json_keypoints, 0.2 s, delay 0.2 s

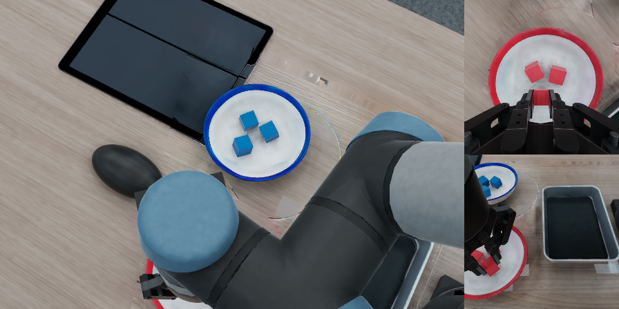R 314 100 42, 0 0 -100, -70 -71 0, 19. Camera 220 190 765, 19 -32 -93, -86 -51 0
{"arm": {"points": [314.4, 99.7, 162.4, 327.9, 113.3, 42.4, 300.7, 85.9, 42.5]}}

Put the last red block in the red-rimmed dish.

{"arm": {"points": [311.8, 99.6, 159.4, 330.7, 118.5, 39.4, 293.0, 80.4, 39.4]}}
